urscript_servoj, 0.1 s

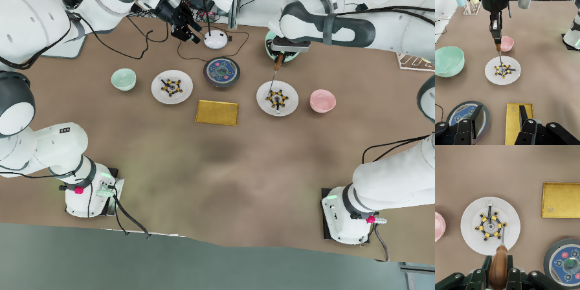R joints 1 8 35 -110 -6 116 -143, 485 -199 296, 0 -1 -100, -3 100 -1, 24. L joints 28 -17 -54 -122 -63 119 91, 447 113 421, 2 -70 -71, -100 -2 0, 49. Camera -230 -12 1044, 40 3 -92, 9 -100 1
servoj([0.0145, 0.1323, 0.6056, -1.9189, -0.0979, 2.0235, -2.5002]) # right
rq_move(186) # right
servoj([0.4800, -0.2904, -0.9357, -2.1261, -1.0993, 2.0749, 1.5945]) # left
rq_move(113) # left

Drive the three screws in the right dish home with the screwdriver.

servoj([0.0041, 0.0981, 0.6054, -1.9827, -0.0747, 2.0821, -2.5155]) # right
rq_move(255) # right
rq_move(116) # left
